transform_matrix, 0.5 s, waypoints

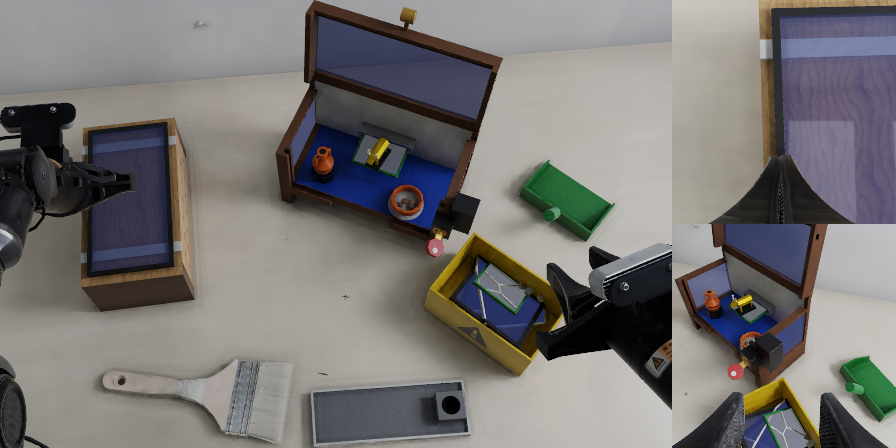R 261 -236 274, 85 22 -48, 25 -97 0, 41. L 495 288 131, 45 -2 -89, -4 -100 1, 0. Camera 4 33 950, 44 -6 -89, -13 -99 0
right matrix: 0.466 0.252 0.848 0.261 0.119 -0.968 0.223 -0.236 0.877 -0.003 -0.481 0.274; gripper: 0.041
left matrix: 0.894 -0.037 0.447 0.495 -0.030 -0.999 -0.023 0.288 0.447 0.007 -0.894 0.131; gripper: 0.000

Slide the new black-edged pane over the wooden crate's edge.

right matrix: 0.465 0.252 0.849 0.261 0.120 -0.968 0.222 -0.236 0.877 -0.001 -0.480 0.274
left matrix: 0.903 0.005 0.429 0.495 0.003 -1.000 0.004 0.306 0.429 -0.002 -0.903 0.124
